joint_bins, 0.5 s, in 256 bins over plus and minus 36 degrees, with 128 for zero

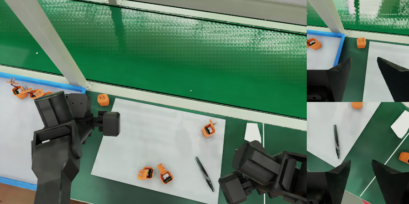R joints 53 98 76 -61 5 40, 216 -54 94, 15 4 -99, 21 -98 0, 43. L joints 9 99 70 -25 13 16, 446 342 114, 62 -13 -78, -20 -98 0, 53. Camera 218 196 681, 39 -6 -92, -15 -99 0

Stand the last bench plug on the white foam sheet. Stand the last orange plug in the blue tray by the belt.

99 50 56 152 144 106 172 77 136 150 75 159 202 156
